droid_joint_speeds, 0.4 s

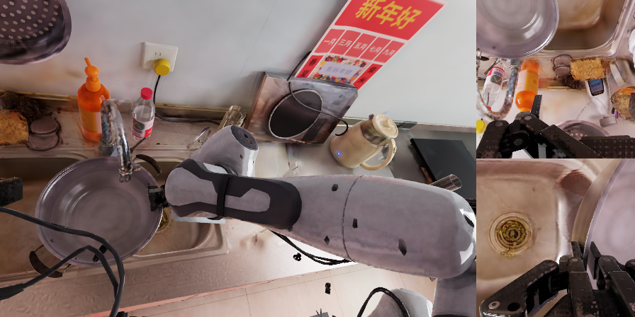R joints 56 17 -17 -129 49 149 -4, 420 93 99, -5 38 -92, -1 92 38, 12. L joints 1 -63 11 -159 7 127 2, 352 373 401, 50 1 -86, -3 100 0, 88. Camera 158 195 828, 45 -40 -80, -20 -92 35

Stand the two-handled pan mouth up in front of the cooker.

[0.00, 0.00, 0.00, 0.00, -0.01, 0.00, 0.01, 1.00, 0.00, 0.00, 0.00, 0.00, 0.00, 0.00, 0.00, 0.00]
